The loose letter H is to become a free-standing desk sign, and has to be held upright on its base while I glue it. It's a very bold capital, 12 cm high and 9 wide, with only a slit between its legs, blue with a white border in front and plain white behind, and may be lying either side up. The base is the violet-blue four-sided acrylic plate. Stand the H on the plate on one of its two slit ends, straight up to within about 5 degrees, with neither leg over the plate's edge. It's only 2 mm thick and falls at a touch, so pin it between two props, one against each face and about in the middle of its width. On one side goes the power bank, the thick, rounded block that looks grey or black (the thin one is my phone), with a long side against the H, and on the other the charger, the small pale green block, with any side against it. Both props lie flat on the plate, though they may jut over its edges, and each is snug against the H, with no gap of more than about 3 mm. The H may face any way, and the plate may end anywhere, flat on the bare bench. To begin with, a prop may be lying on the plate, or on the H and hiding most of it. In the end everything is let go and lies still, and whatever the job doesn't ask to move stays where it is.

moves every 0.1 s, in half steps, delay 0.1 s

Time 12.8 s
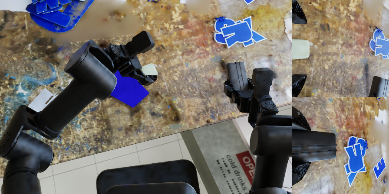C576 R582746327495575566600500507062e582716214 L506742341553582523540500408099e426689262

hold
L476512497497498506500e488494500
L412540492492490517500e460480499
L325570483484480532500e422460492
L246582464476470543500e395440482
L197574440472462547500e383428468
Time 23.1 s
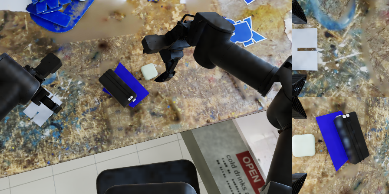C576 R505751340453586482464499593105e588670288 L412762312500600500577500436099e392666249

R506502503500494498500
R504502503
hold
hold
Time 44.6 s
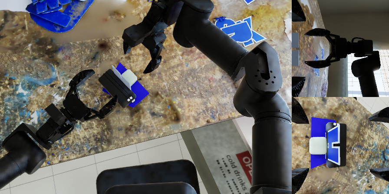C576 R493739340464587466432501573089e566665295 L474721322573499569569501427106e386681222

hold
hold
hold
hold
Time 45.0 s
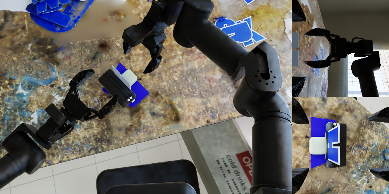C576 R493739340464587466432501573089e566665295 L474721322573499569569501427106e386681222

done
